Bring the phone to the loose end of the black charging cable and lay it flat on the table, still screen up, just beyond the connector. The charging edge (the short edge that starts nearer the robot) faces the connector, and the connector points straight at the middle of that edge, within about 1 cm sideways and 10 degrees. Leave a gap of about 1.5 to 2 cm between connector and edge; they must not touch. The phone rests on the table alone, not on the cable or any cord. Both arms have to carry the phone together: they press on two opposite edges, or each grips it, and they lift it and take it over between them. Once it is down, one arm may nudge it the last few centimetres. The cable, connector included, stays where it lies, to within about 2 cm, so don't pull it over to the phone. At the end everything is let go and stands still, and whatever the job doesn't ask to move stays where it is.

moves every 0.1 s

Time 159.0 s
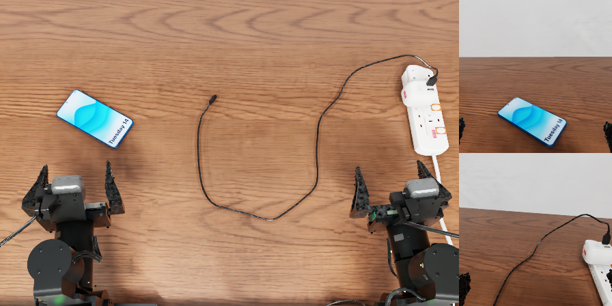C570 R565673306493509599600493507095 L436673308490511599599510509094

R492501503499499500500 L498502506499498499500
R484502507499498499500 L495504511497497498500
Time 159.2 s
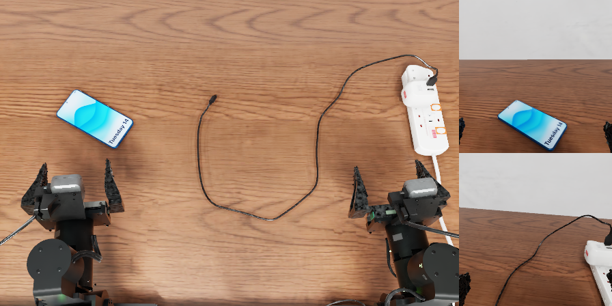C570 R563672307491508599599493510095 L436672309490510599599510509094

R475505512497497499500 L491511518493494496500
R473509515495499499500 L488514522491492494500
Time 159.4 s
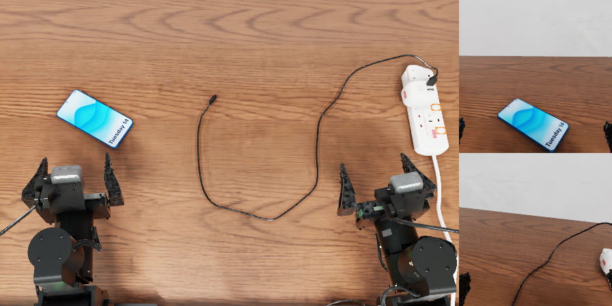C570 R557672309485508598598493516095 L435674312488514598599509511094

R472513516494501498500 L486513524491490493500
R472512516494502498500 L485507525493490492500
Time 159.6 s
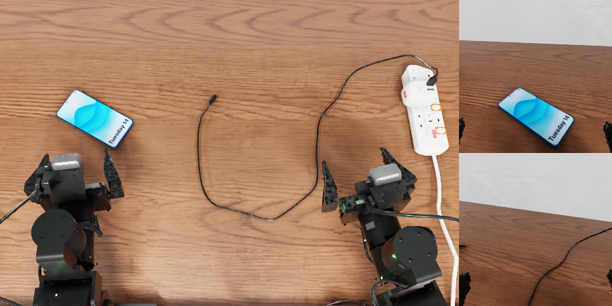C570 R550674311481512597598492520095 L433678316484522596599507514094

R473510516495503498500 L485501526495489492500
R471505517496502498500 L485500526495489493500
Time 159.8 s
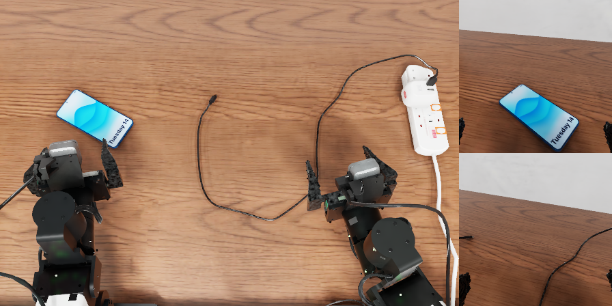C570 R545677313479516597597491522095 L432679319482526595598505517094

R479496515 L488498520497490494500
R476491516500501500500 L489497520498490494500
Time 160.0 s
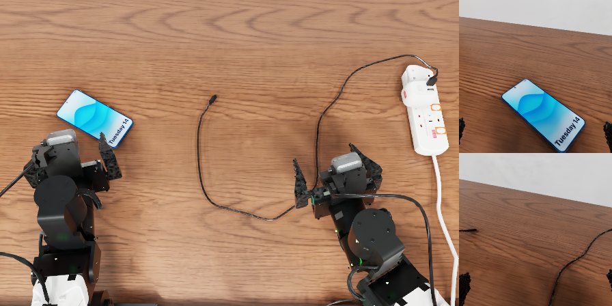C570 R540681315479521595596489524095 L430682323478533592597503522094

R470491516500499501500 L488497522498490494500
R462489518500497501500 L487496526497489494500
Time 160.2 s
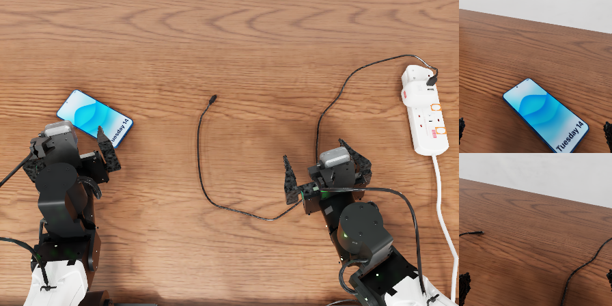C570 R534681317477523595596488527095 L428683327475537590596501526094

R460494517499497501500 L487499525497489493500
R459493516500497501500 L487500525496488493500
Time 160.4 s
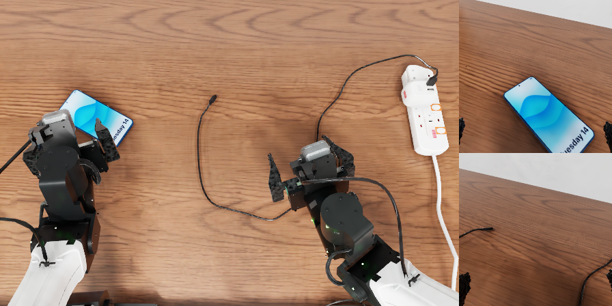C570 R529682319474525593595488529095 L427684330473540587595500530094

R458492516500496502500 L487502524495488493500
R470492513 L490499518498490495500
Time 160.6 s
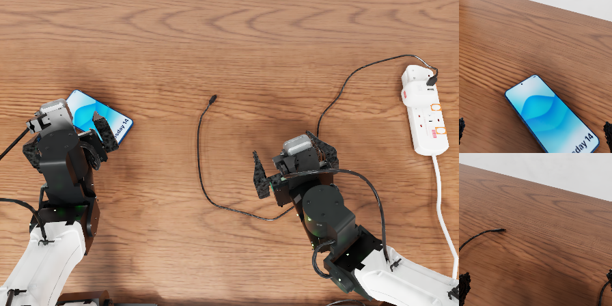C570 R522683321471528592593487533095 L425686334469546583593498536094

R469492512500497502500 L490499517498490495500
R463494512499496501500 L490502518496489494500
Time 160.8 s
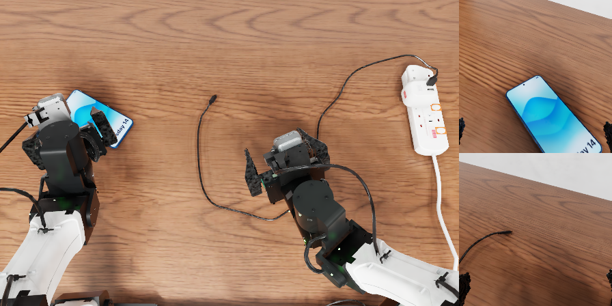C570 R517684323469529591593488535095 L424688336467550580592497539094

R455495514498494501500 L489504522495488493500
R467495511499496501500 L491500518498490495500
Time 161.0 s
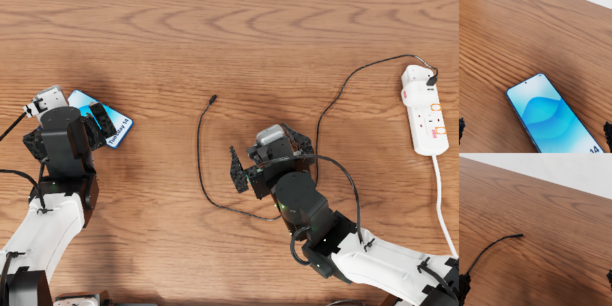C570 R511684325467531589591487539095 L423689339465555576590496544094

R466497509499495501500 L491500517498490495500
R460499509498494501500 L490503517496489494500
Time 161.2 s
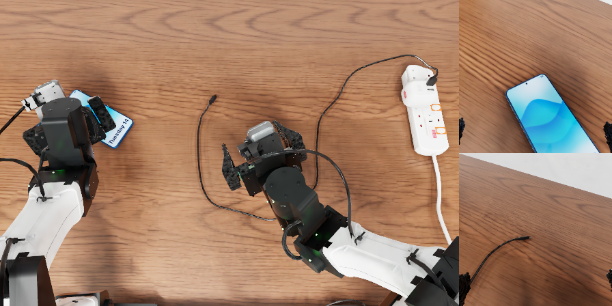C570 R509684326466531589591487540095 L422690341464557574589495546094

R452501510496492500500 L489505520495488493500
R463498507498493501500 L491501516498490495500
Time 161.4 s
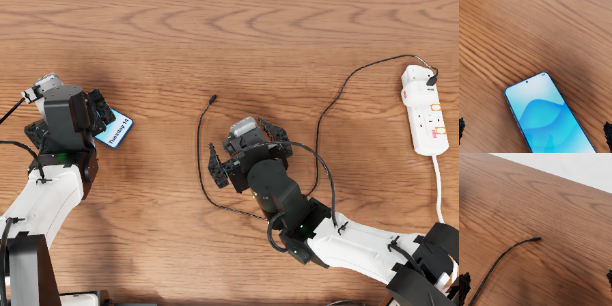C570 R502686328464535587589486543095 L422692343464562569586495550094

R461497507498492502500 L491501516498489495500
R457499507497491501500 L490505516496488495500
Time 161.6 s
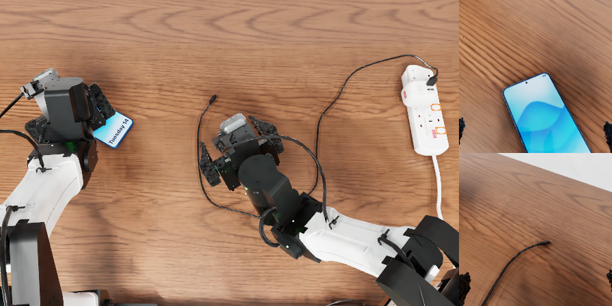C570 R497687329461537584588487546095 L421693346463566565584494554094

R449501508495490501500 L489508519494486494500
R462498504497492502500 L491503514497489496500
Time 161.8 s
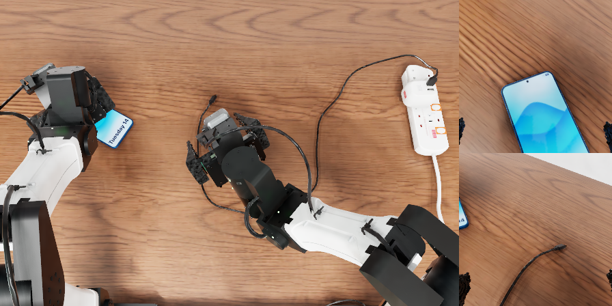C570 R490688331458540581585487551095 L420696348462571559581494559094

R461499504497491502500 L490502514498488496500
R457502504496489501500 L489505513496487495500
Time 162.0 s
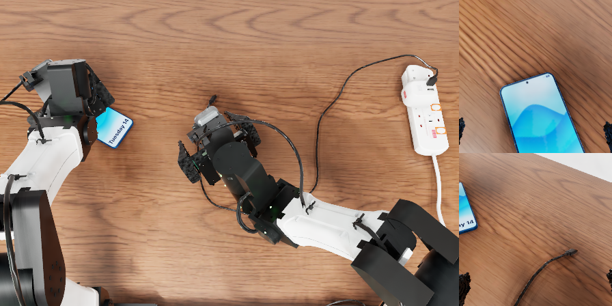C570 R487689331456541580584488553095 L420696349461573557579494561094

R452504505495488500500 L489508515494486494500
R449504504494486500500 L488510514494485494500
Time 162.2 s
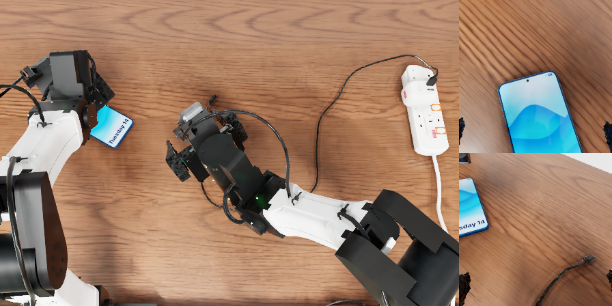C570 R480691333452546575581489558095 L419699351461579548574496567094

R448504504494485500500 L488510514494484493500
R451503503495486500500 L488509513495485494500
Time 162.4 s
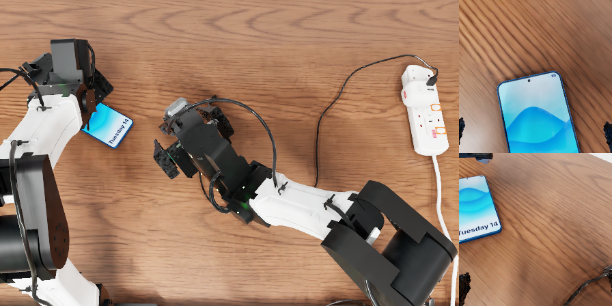C570 R473693334448549570577491563095 L419701353462583541570497572094

R451506502495484499500 L489510512494484494500
R450509502494482498500 L490512511493484493500
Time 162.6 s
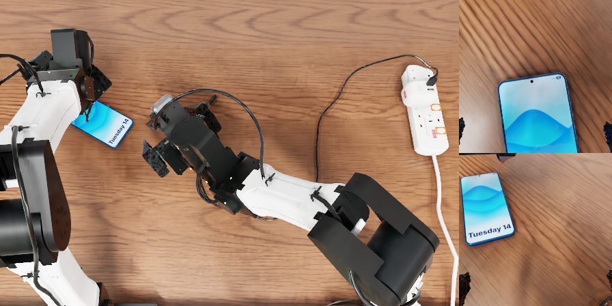C570 R467695335445553564573493568095 L418703354462586533565500576094

R456508501495483499500 L491511510495485494500
R457511502494481499500 L493513509496486494500
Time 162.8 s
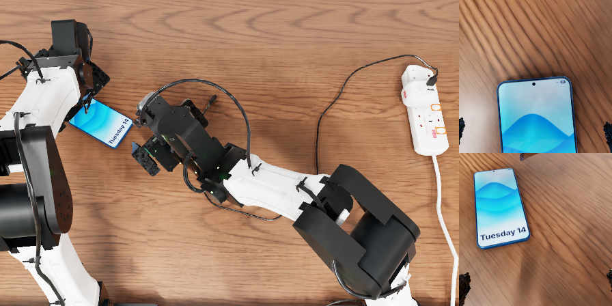C570 R461697336441557557567495574095 L417705355462589526560502580094

R458513503493480498500 L495513507496488494500
R465510503494483499500 L495511506498490495500
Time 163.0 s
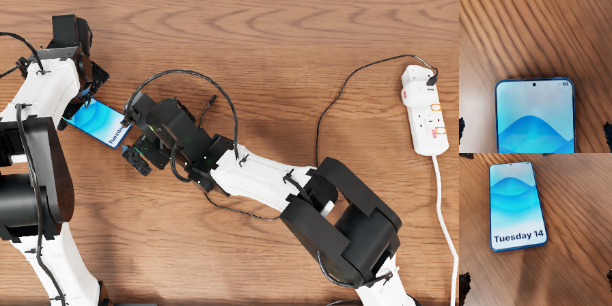C570 R456700336439561551562497578095 L417706355463590522557503582094

R471510504497487501500 L495509504500493497500
R477509506499491502500 L496506503501495498500
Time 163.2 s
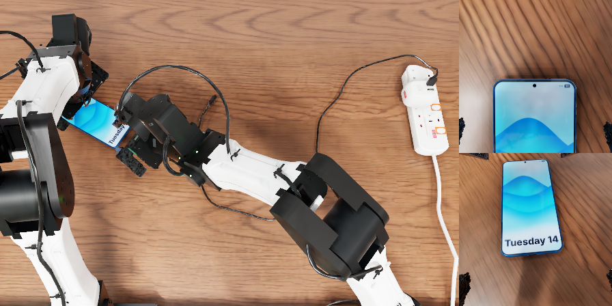C570 R452702336436562544556499583095 L417708356464591520554502584094

R480512508500494501500 L496505503501497499500
R484513508500496500500 L496506503
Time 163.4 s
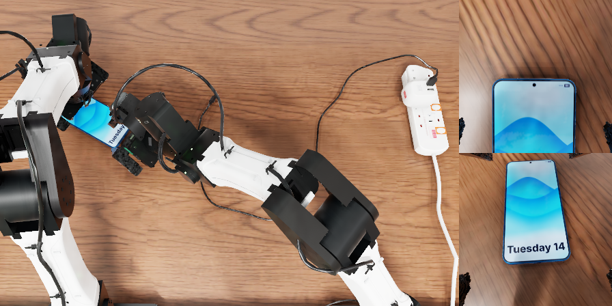C570 R449704337434562542554500584095 L417708356465591520553502585094

R488508507500497501500 L496506503
R489505506501497501500 L496505503
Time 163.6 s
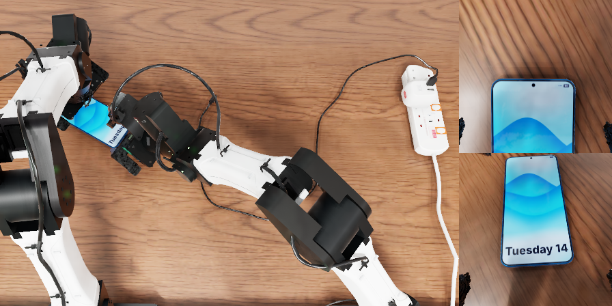C570 R447707337434563541554501584095 L417708356465591521553501585094

R490504506501497501500 L496505502
R490505506 L495505502
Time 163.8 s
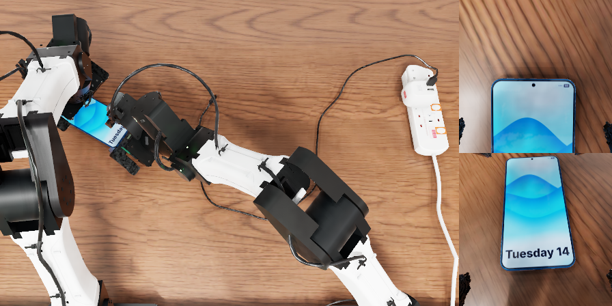C570 R447707338434563541553501585095 L417708356465591521553501585094

R490507506 L495505502
R490507505 L495505502
